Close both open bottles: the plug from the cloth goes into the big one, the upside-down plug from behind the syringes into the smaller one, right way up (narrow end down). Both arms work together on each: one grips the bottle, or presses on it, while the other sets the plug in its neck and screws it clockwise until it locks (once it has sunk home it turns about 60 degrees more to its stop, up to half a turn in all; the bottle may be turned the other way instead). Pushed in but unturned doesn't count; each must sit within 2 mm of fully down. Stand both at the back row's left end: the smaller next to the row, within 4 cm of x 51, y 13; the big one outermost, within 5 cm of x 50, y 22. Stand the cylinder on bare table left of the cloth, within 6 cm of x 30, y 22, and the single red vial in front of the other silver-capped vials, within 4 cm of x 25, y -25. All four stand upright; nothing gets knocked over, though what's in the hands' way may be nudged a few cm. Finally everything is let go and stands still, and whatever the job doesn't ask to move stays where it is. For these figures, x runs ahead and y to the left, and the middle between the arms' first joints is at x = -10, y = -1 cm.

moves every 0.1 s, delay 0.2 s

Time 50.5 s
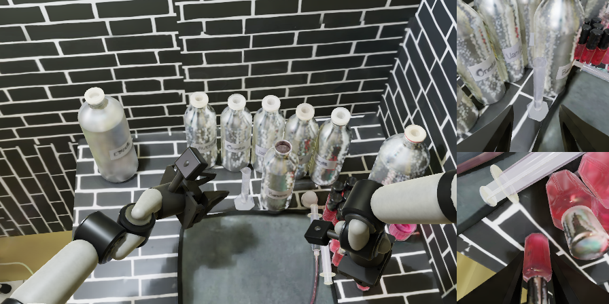C556 R565721327517598489554500584024e575599301 L499698365578540548553501415042e423647267

hold
hold
R500500500500500500514 L502503500
R500500500500500500514 L504504502
R500500500500500500511 L509507504499500501500
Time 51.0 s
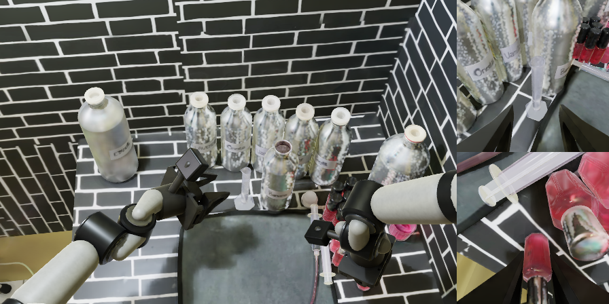C556 R565721327517598489554500584026e575599301 L499699365578541548552501415042e424648268

L513508506
R499495500 L517508508
R498491501500498501500 L519509510
R497481501500497501500 L519508510
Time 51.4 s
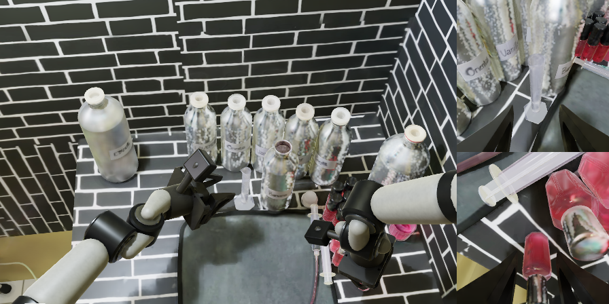C556 R565721327517598489554500584036e575598301 L503703367577542548552500415042e428650270

R494472504501495502500 L519507510
R491463507502495503500 L516504509
R489458509502494503500e507468490 L514503508
R479456513502493503500e502470492 L510501507
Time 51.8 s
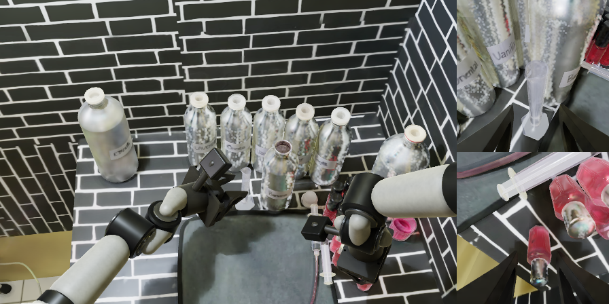C556 R562712328515598490548501588036e576591300 L509707370577543548553500415042e434653273

R472456515502493503500 L508501505
R464457519502493503500 L505499503500500500467
R459458521502493503500 L502498502500500500467
R458457525502492504500 L500498502500500500479
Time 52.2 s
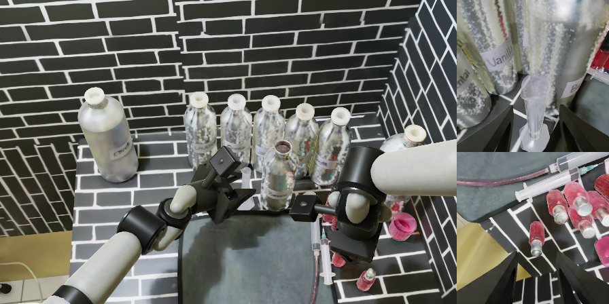C556 R553696333512599493540502591036e575580297 L512708372577542547552500415030e437654275

R462457526502492504500 L500498501
R471456533502493502516
R474456537502493502516
R478460545503493503510 L500499501500500500505
